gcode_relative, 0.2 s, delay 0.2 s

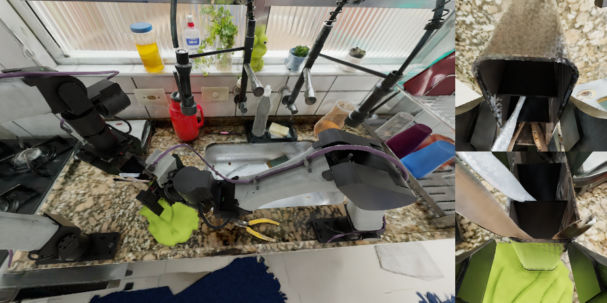R 135 183 129, 46 87 -17, 88 -47 -1, 86. L 190 261 149, 2 4 -100, 88 -47 0, 64. Camera -83 0 561, 60 -7 -79, -7 -100 3

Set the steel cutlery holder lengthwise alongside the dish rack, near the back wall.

T1 G91 G1 X4.8 Y7.7 Z-1.7 A0.1 B0.1 C-0.2 S87.0
T2 G91 G1 X0.0 Y0.0 Z0.0 A0.0 B0.0 C0.0 S22.7
